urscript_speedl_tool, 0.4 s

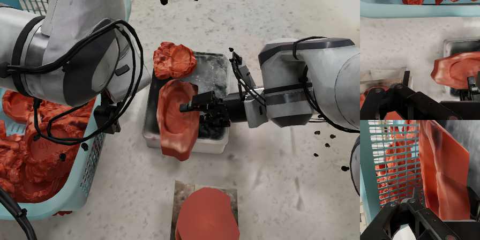R 21 828 449, -91 41 8, 41 91 -5, 62. L -114 616 345, 0 100 0, 19 0 98, 88. Camera 954, 0 89 46, 100 0 0

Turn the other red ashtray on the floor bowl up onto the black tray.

speedl(in_tool([0.001, 0.032, -0.065, -0.01, 0.01, 0.00]), a=5) # right
rq_move(77) # right
speedl(in_tool([0.000, 0.003, 0.001, 0.00, 0.00, 0.00]), a=5) # left
rq_move(0) # left
